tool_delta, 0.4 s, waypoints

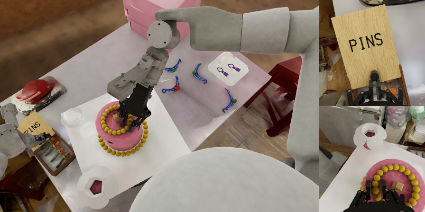R -87 568 204, -40 66 -64, -85 -1 52, 20. L -474 840 228, -18 95 25, 81 0 58, 5. Camera 897, 0 91 42, 100 0 0

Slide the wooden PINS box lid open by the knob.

R500500500500500500501 L509498504500500500499
